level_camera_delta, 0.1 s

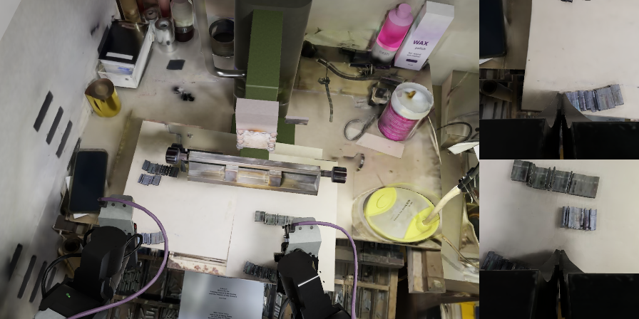R 113 880 194, -9 62 78, 100 3 8, 0. L -213 881 242, 6 59 80, 100 1 -8, 0. Camera 901, 2 90 43, 100 -2 0

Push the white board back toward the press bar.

R504509491494499497500 L500501496497500500500
